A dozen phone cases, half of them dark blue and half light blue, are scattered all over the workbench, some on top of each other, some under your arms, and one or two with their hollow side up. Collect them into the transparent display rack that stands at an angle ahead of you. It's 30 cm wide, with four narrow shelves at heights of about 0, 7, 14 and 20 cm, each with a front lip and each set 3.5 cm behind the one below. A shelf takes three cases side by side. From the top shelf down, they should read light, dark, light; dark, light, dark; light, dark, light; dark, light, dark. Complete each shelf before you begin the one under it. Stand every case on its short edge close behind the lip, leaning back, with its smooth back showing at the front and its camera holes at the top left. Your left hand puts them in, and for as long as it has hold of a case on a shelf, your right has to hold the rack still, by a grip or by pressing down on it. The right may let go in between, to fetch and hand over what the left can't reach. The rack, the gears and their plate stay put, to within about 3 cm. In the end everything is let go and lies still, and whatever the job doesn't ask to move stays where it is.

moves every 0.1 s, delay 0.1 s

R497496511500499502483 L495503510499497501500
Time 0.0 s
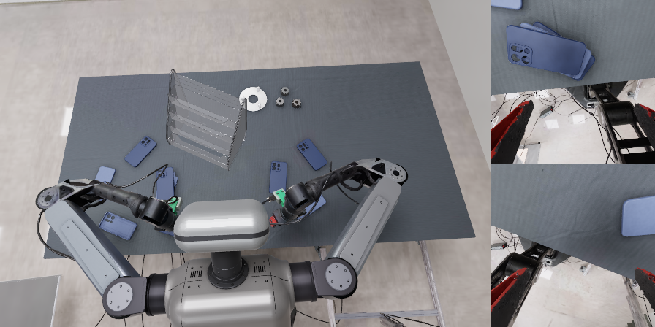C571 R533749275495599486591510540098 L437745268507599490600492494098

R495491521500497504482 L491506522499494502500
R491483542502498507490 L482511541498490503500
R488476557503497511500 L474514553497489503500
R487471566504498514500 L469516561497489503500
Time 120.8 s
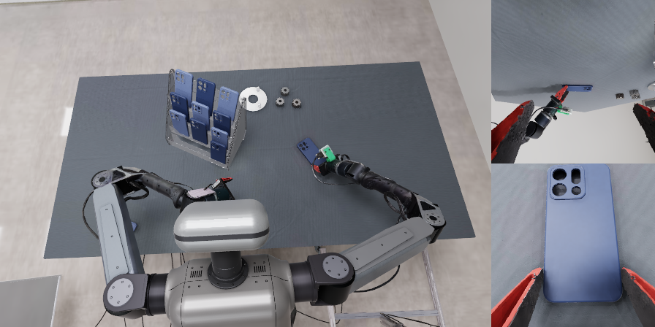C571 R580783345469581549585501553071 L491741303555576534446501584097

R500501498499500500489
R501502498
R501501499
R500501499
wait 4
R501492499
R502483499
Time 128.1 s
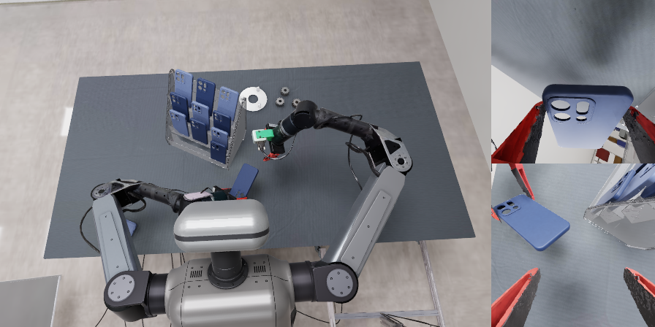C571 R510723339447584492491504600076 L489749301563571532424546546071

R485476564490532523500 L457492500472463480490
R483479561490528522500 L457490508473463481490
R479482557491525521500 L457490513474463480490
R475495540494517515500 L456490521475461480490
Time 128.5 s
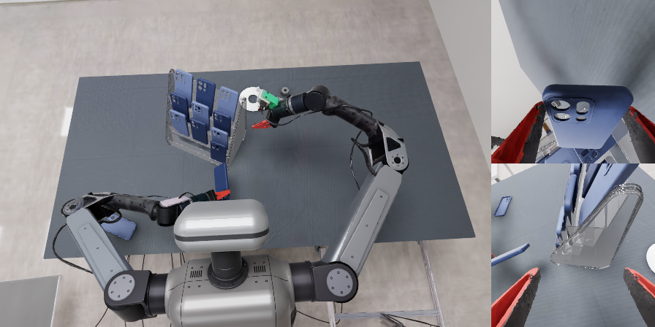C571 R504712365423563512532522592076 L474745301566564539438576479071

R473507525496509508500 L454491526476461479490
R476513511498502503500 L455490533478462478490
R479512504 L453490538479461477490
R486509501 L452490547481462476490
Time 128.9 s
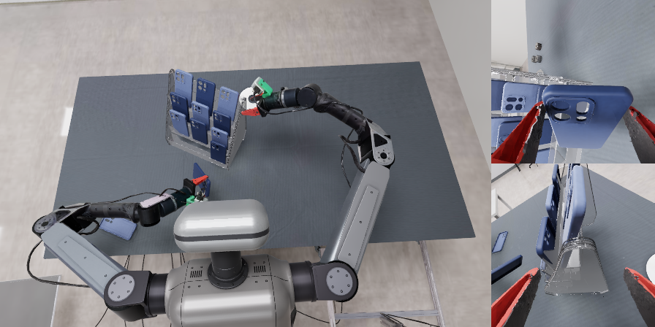C571 R496712374419555519540531586076 L458741310562558552492571430071

R490506501 L453490551483463475490
R495504500 L453490556486465474490
R497502500 L456489557488467474490
R498502500500500500462 L458491559489470474490
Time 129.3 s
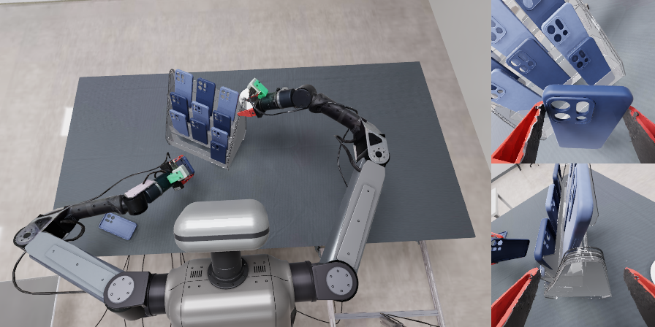C571 R493714375419555518540530587076 L440737330552551569555542428071

R498502499500500500462 L462490560491473475490
R498501499500500500477 L468492559493477478490
R498501500500500500489 L476492558495481481490
R499501500500500500489 L495497549498490488490
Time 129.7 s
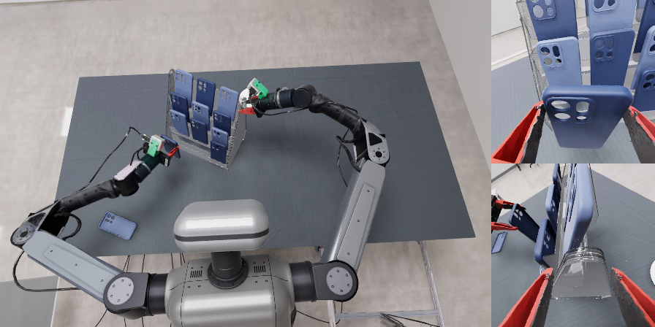C571 R493714375419555518540530586050 L424734352539544581588507453071

R499501500500500500489 L508501541500496495490
L513506525
L511507514
L506506506
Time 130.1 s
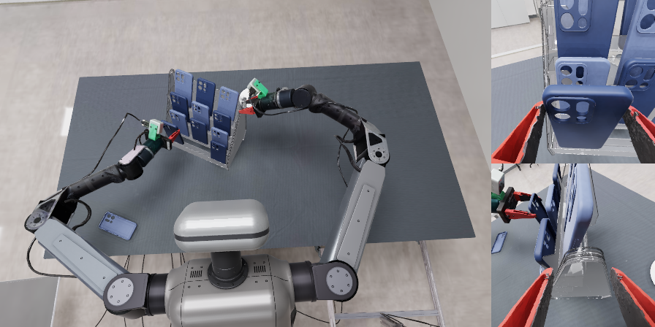C571 R493714375419555518540530586050 L425735366538541583591500459071

L502504503
L500503501
hold
hold
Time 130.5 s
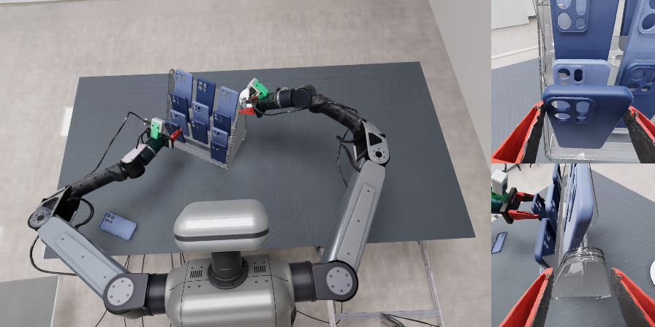C571 R493714375419555519540530586050 L425736367538541583591500459071

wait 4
L501504501
L501508501
L502519502497500501490
L503526502495500502490
L505531503494501502490
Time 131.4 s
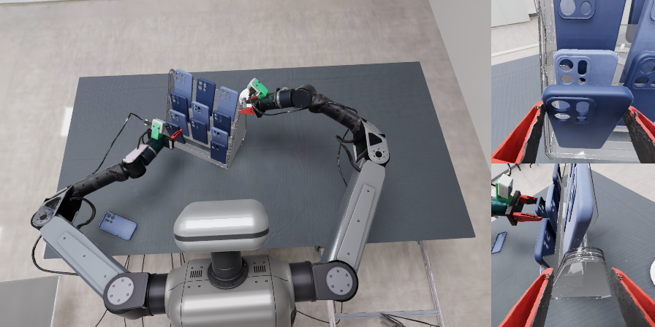C571 R493714375419555519540530586050 L425741368537543583591500460071

L505533503494501503490
L504528502495500502490
L504522501496500501490
L503512500
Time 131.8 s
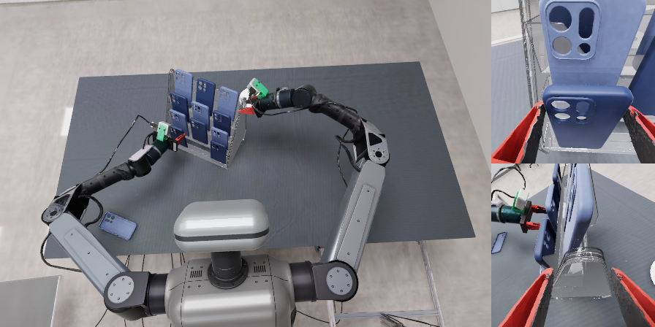C571 R493714375419555519540530586050 L426753369535550579591500459071

L502506500
L502502500
hold
hold
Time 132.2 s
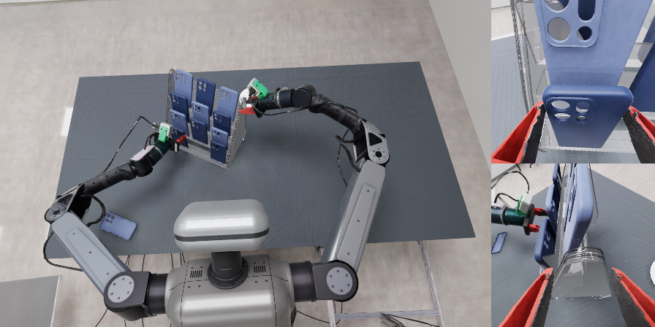C571 R493714375419555519540530586050 L426755369535551578591499459071

hold
hold
hold
hold
L500500500500500501514
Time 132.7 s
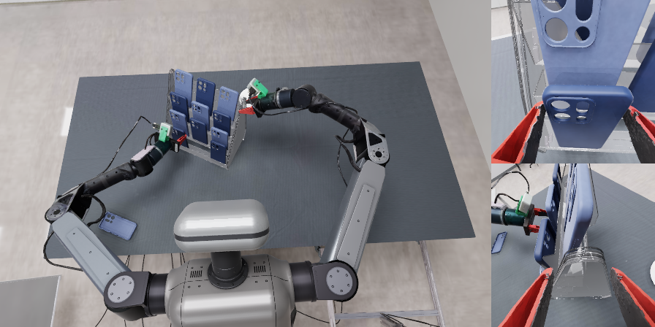C571 R493714375419555519540530586050 L426755369536551578591499459071

L500500500500500501508
L500500500500500500505
hold
hold
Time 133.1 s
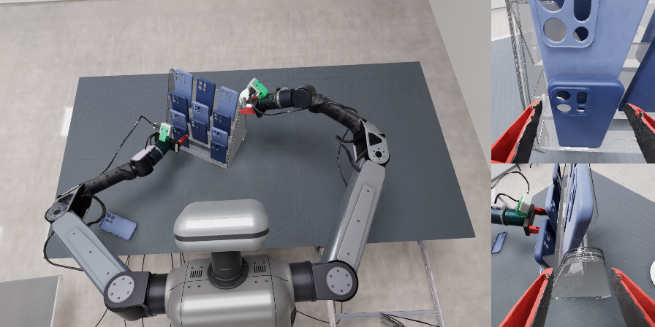C571 R493714375419555519540530586050 L426755369536551578591500459079

hold
L496494495
L491489489500499500500
L480489476500501507519
L470489467499504514519
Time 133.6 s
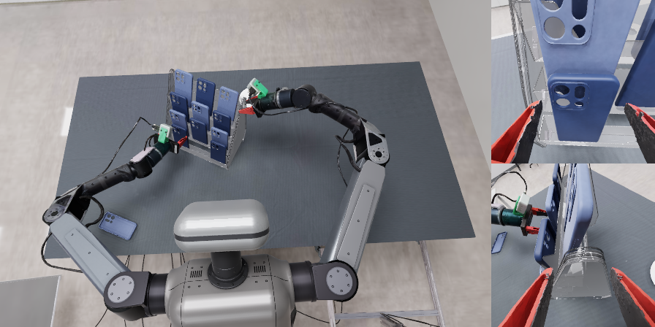C571 R493714375419555519540530586050 L425754366535552578591501458083

L459497458495510523511
L451503453493515531500
L448506451491518532500
L448507450489521531500
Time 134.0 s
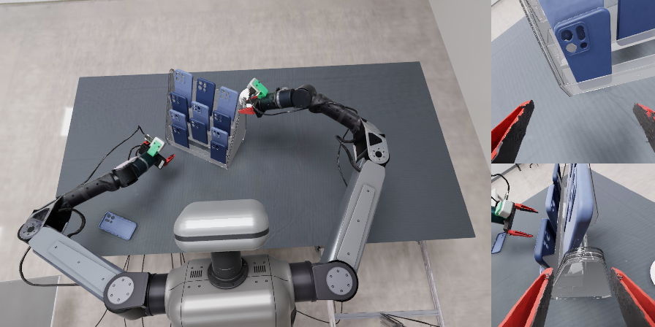C571 R493714375419555519540530586050 L411754348526570566575528440097

L448507451486523527500
L447507451484524525500
L448507451482526519500
L450507451480527514500
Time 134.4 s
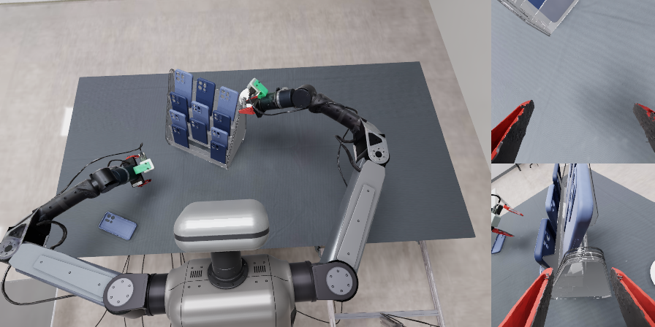C571 R493714375419555519540530586050 L393758327516590539531533411097

L449508451479525506500
L449508450478525500500
L449508450480522492500
L451508451481519487500
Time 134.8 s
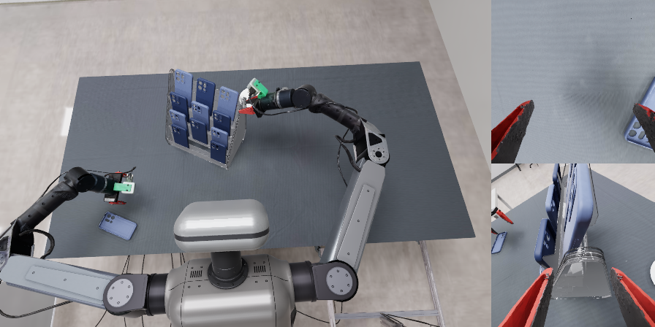C571 R493714375419555519540530586050 L373761303524597499482503402097

L450508450484514481500
L453508451487511476500
L460510460493505479500
L469512470497501483500
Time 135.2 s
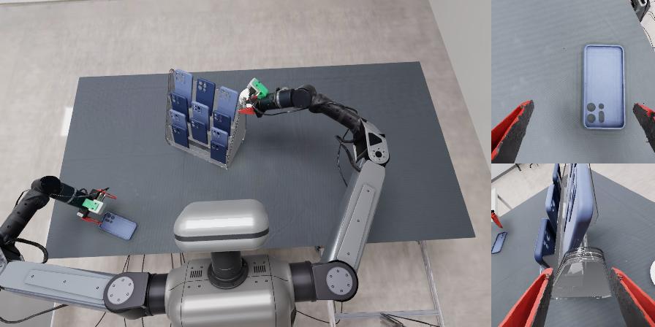C571 R493714375419555519540530586050 L358764286547586478462497407097

L484514484498499490500
L493517494498498497500
L501512500
L502507501
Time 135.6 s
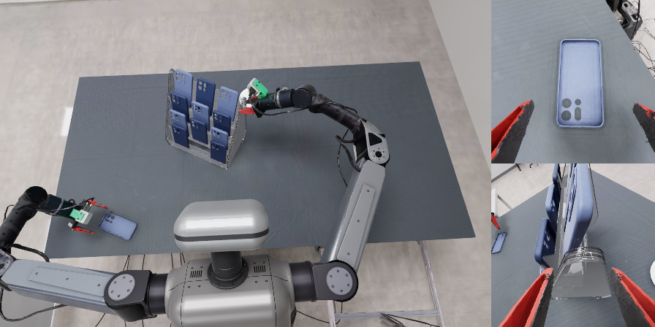C571 R493714375419555519540530586050 L352769279557579476462499407097

L500502500
hold
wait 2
L499507500
L498514500
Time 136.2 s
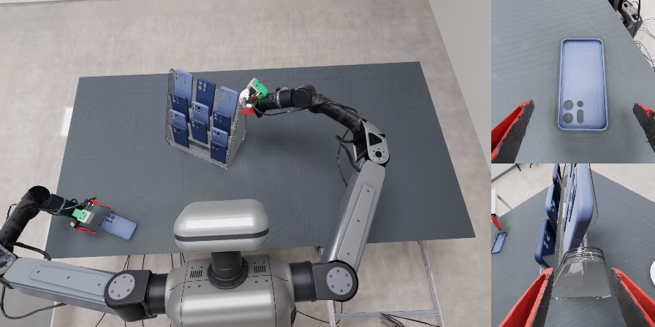C571 R493714375419555519540530586050 L352770280557579476462500407097

L497523500
L499529502500499500500
L500527501
L501521500
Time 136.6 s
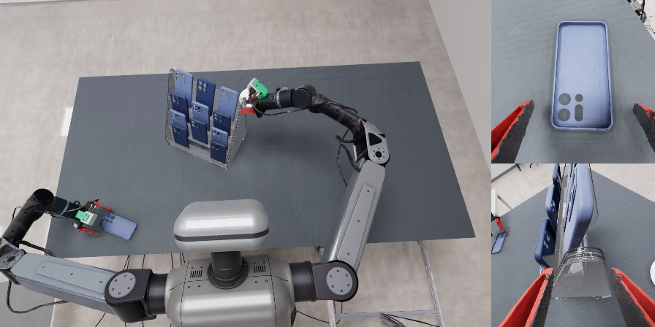C571 R493714375419555519540530586050 L351779279557579477463500407097

L501513500
L501509501
L501505501
L500502501
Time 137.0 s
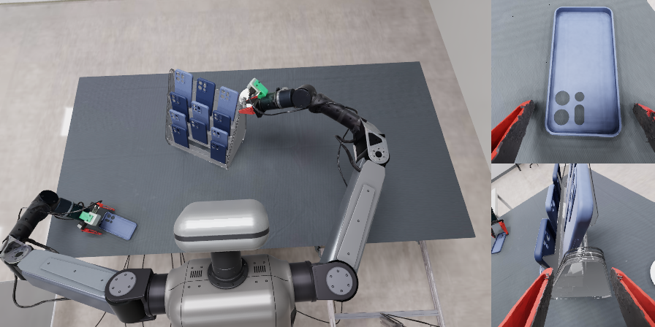C571 R493714375419555519540530586050 L351784279557579477463500407097

L500501500500500500460
L500500500500500500460
L500500500500500500474
L500500500500500500487
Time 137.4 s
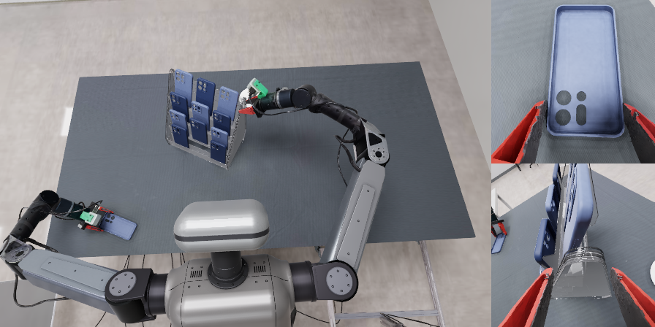C571 R493714375419555519540530586050 L351784280557579477464500407071

L500500500500500500487
L500500500500500500487
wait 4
R499500500500500500523 L499491500
R500500500500500500523 L499482499
R508492498500500501516 L503471499499500502490
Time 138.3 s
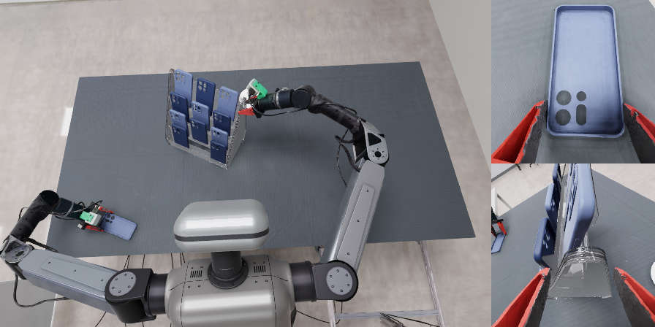C571 R492715374419555518540530587063 L351783280558579477463500407071

R521481499 L505463499499500503490
R529480487502498499527 L519465501500501507490
R533481476504495498527 L529471502500500511490
R525494457505489496515 L540473503504499512490
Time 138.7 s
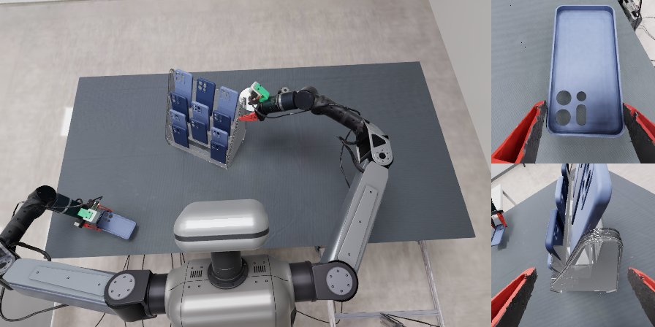C571 R497713367418556513534530589096 L358770280549583475466492406071

R517507445506485494500 L544474503506498514490
R506513437507481494500 L549475501508495514490
R499515436507479495500 L553476502511492513490
R489517438507477495500 L559476503514488509490
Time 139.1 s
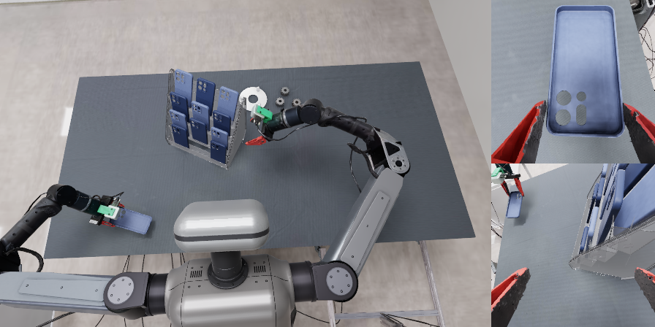C571 R498717346421561499514520597098 L374762283534593484475493403071

R481518440507475495500 L563476504516485506490
R470519445508474496500 L567478502515482500490
R459520448508472497500 L571481502514480494490
R449521456507473498500 L572484502510479487490
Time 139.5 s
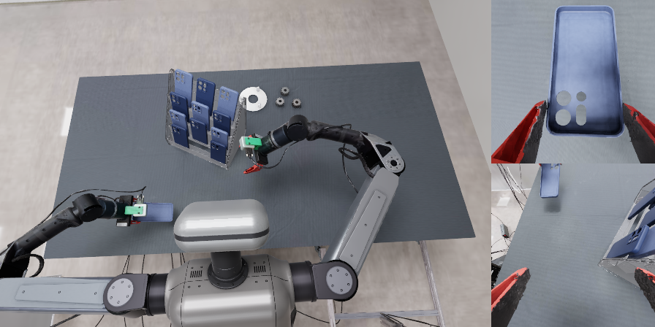C571 R491725324429567480481509598098 L399754286527596512505511401071

R442521463506474499500 L574486501506479481490
R444519472505479500500 L570490500500478477490
R449517479504485500500 L568493499496480475490
R466514486503492500500 L548496498496488482490
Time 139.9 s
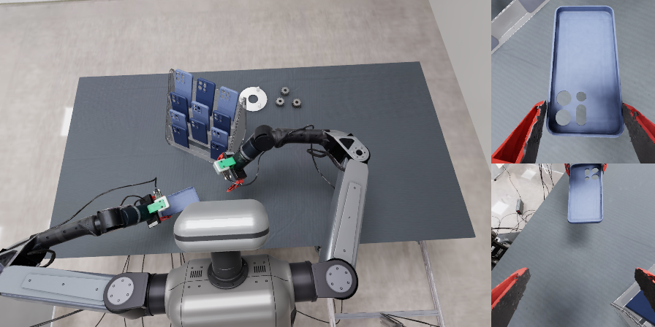C571 R471734310438570464452502587098 L425748289543585532545510411071

R479511491501497500500 L531498497497495489490
R491506497 L514499498498498495490
R498502503 L506499498
R501499505 L503499499
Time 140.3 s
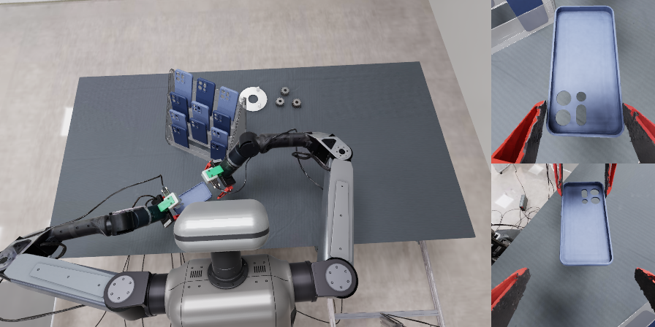C571 R464739305441571462446501584098 L436748289551579533554501416071

R501498505 L502499499
R502498505 L502499499
R502497505 L502498499
R502497505 L501499499
R502498504
R501499502
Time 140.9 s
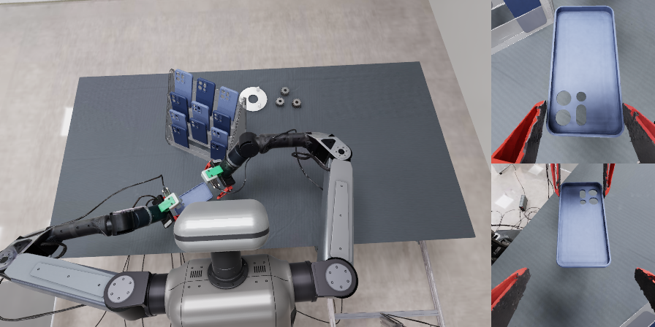C571 R463739305440571462447501585098 L436748289552579533554500416071

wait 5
R497504499500500500495
R493508498501500500495
R486513495
R481517490
R480518486
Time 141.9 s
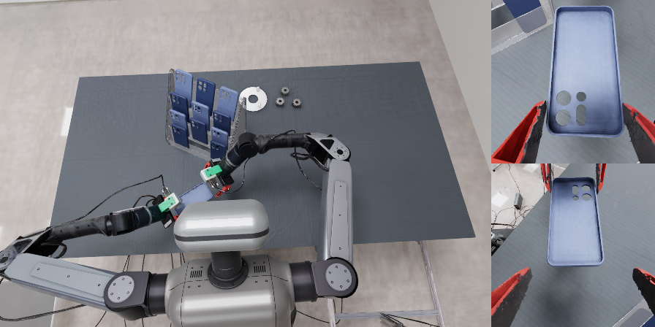C571 R461742306440572465448499586094 L436748289552579533553500416071

R481517485
R486513488
R489509490
R493505494
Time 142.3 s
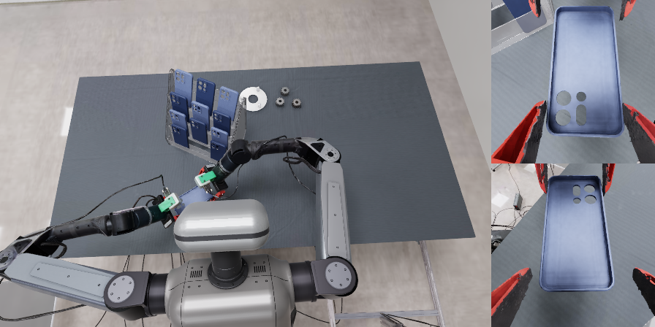C571 R456747303440571464448499585094 L436748289552579533553500415071

R496502496
R497501497499499501465
R498501497499499501465
R498501497500499500479
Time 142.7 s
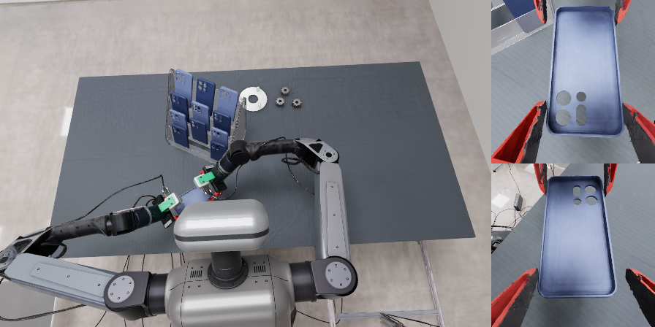C571 R456747302440571463448500585075 L436748289551579533554501416071

R497500499501499501489
R498500499501499501489
R498500499500499500489
R498500499
hold
L502499499
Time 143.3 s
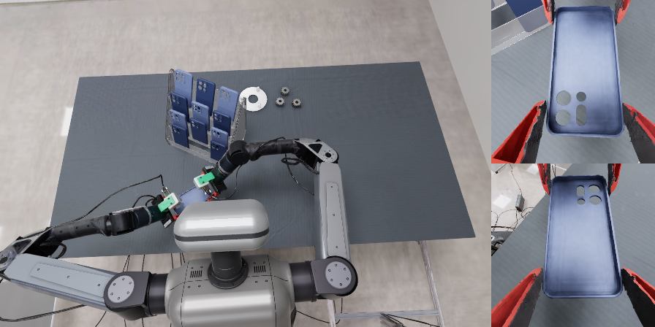C571 R455748302440571463447500585071 L436748289551579533554501416071

L502499499
L502499499
L502499499
L502499500
L502499500
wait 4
L501500500500500499528
L501500499500500499528
L497501501501499501520
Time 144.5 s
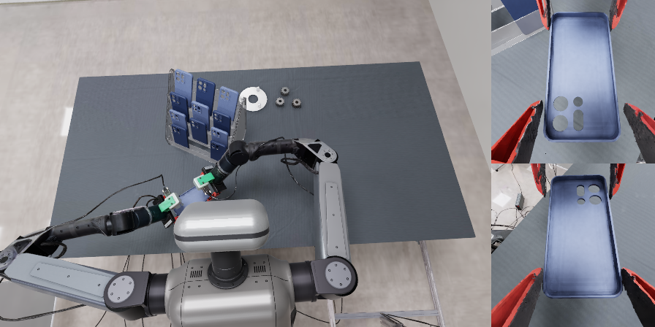C571 R455747302440571462446499584070 L438747289554578532553499415086

R504501502 L491504503501498503500
R504501502 L493503502
R504501502 L496502502
R503501502 L497501502
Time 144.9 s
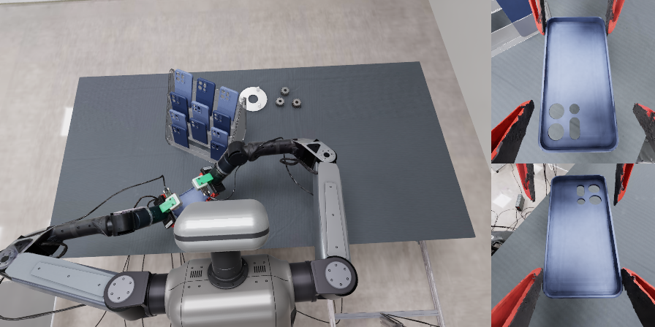C571 R454747301440570462446499584070 L438747289553578533552500415097

R502501501 L492493499
R502501501 L487486497
R509498502498501500490 L484475496502495498500
R517495503497501499490 L484467495503491496500
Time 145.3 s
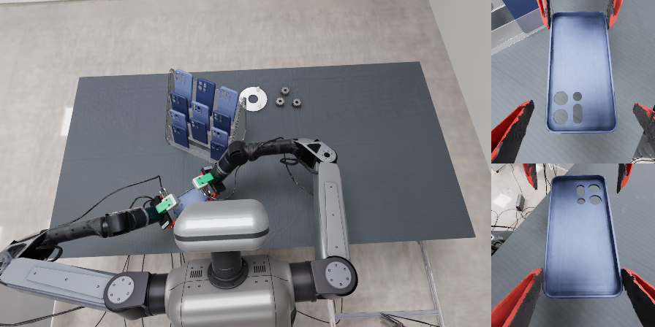C571 R455747301440570462446500584070 L434744287552579533553500415097

R537490507488503500490 L494466502504482487500
R553485507479505501490 L504469511506474480500
R557482514471510504490 L511471512504477474500
R554481517466513508490 L516470511503481469500
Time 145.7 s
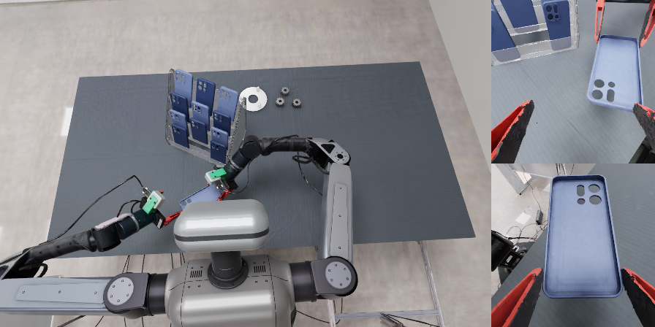C571 R468742301439559448448519583070 L433731291555563554575491434097

R537481516464514513490 L516472513502485468500
R524483513464514516490 L517474512501491468500
R505484510466512518490 L517473513501498470500
R492485507467509521490 L517473513502502472500
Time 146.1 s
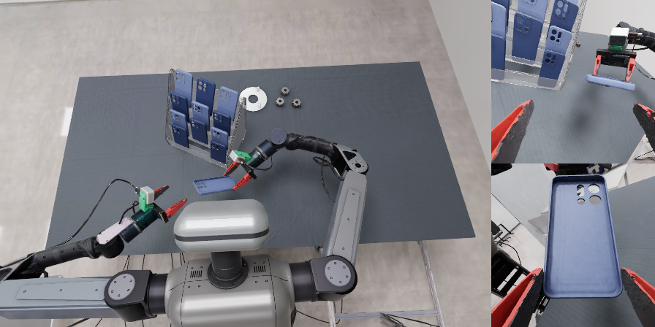C571 R481731307422518440454550574070 L440717296567531568573456448097

R485490506473507519490 L517479513503505479500
R480494503478505516490 L519485512503507486500
R485497498487502509490 L518492511501504492500
R492501495495499503490 L517497510501502498500
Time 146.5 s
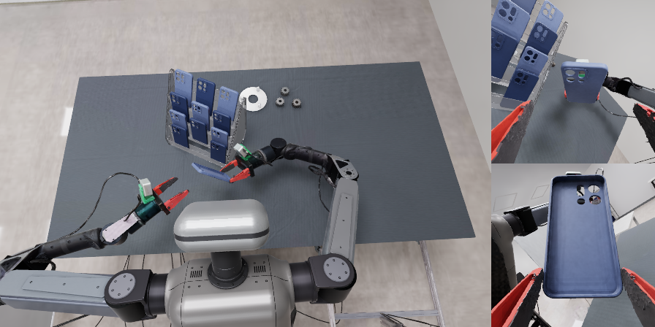C571 R477727311416479449449562559070 L446710301576509565556439444097

R497501497 L511499506
R498499499 L507499503
R497499499 L502500502
R497499499
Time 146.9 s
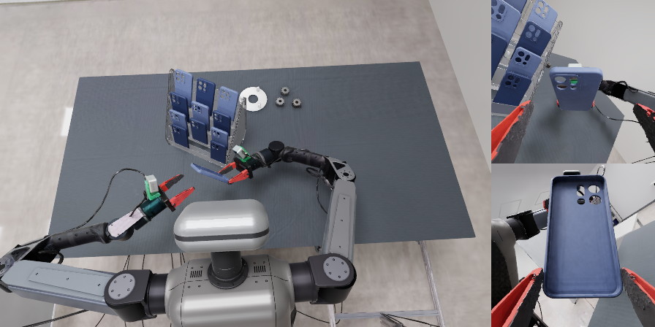C571 R476727310417477450448563557070 L450709303577508564554438443097

R498499499
hold
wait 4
L505502505500501499494
L510504510500501499494
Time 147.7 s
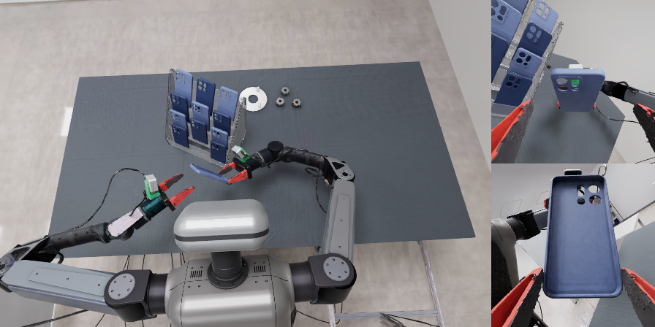C571 R475727309417476449447563557070 L450710304577508564554438443096

L518506515
L522506518499500500500
L523504515
L521501512
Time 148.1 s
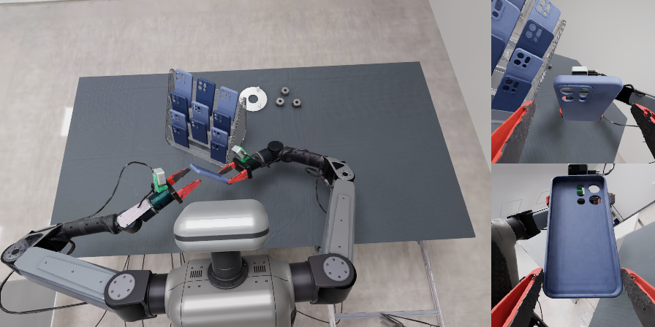C571 R475727309417476449447563557070 L456712310576509564554438443092

L515501508
L510501506
L505500502
L502500501
